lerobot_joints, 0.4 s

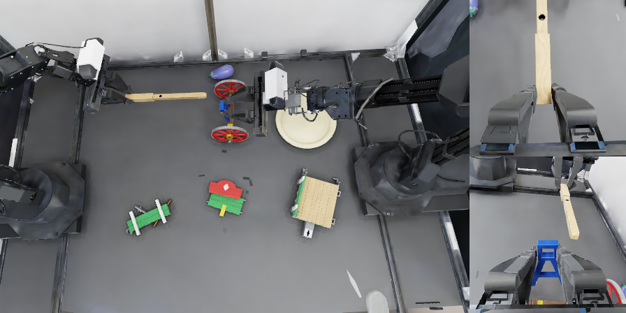R joints -30 3 44 -39 -37 16, 167 -26 178, 12 96 -26, 98 -8 16, 21. L joints 67 -6 42 -55 55 108, 235 222 133, -8 -69 -72, -99 11 1, 16. Camera -162 -30 810, 31 -1 -95, -6 -100 -1
{"right_j1.pos": -30.2, "right_j2.pos": 3.4, "right_j3.pos": 44.2, "right_j4.pos": -38.5, "right_j5.pos": -37.3, "right_j6.pos": 16.5, "right_grip.pos": 34, "left_j1.pos": 67.4, "left_j2.pos": -5.8, "left_j3.pos": 42.3, "left_j4.pos": -55.2, "left_j5.pos": 55.1, "left_j6.pos": 108.3, "left_grip.pos": 25}

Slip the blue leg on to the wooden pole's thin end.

{"right_j1.pos": -38.0, "right_j2.pos": 12.5, "right_j3.pos": 39.8, "right_j4.pos": -43.3, "right_j5.pos": -50.7, "right_j6.pos": 23.0, "right_grip.pos": 0, "left_j1.pos": 67.4, "left_j2.pos": -5.8, "left_j3.pos": 42.3, "left_j4.pos": -55.2, "left_j5.pos": 55.1, "left_j6.pos": 108.3, "left_grip.pos": 0}
